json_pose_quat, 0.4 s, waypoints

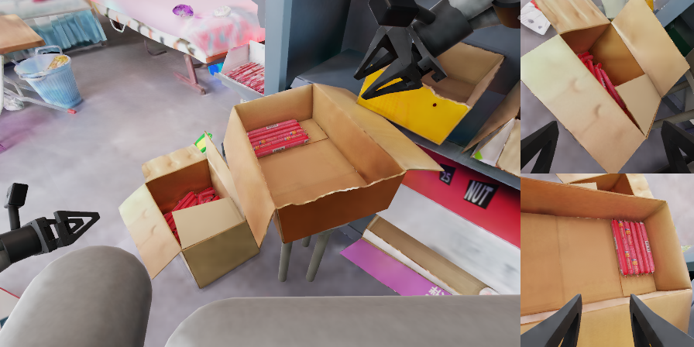R 452 -113 665, 19 60 -78, 93 13 33, 39. L 383 442 388, 74 -52 -42, -22 -78 58, 85. Base. Camera 64 58 864, 69 0 -72, -1 -100 0
{"right": {"position": [0.452, -0.113, 0.665], "rotation": [0.115, -0.580, -0.743, -0.314], "gripper": 0.039}, "left": {"position": [0.383, 0.442, 0.388], "rotation": [0.327, 0.843, 0.035, 0.425], "gripper": 0.085}, "base": [0.000, 0.000, 0.000]}

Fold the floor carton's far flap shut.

{"right": {"rotation": [0.114, -0.580, -0.743, -0.314], "gripper": 0.040}, "left": {"position": [0.383, 0.442, 0.387], "rotation": [0.326, 0.845, 0.031, 0.423], "gripper": 0.086}, "base": [0.003, 0.017, -0.040]}
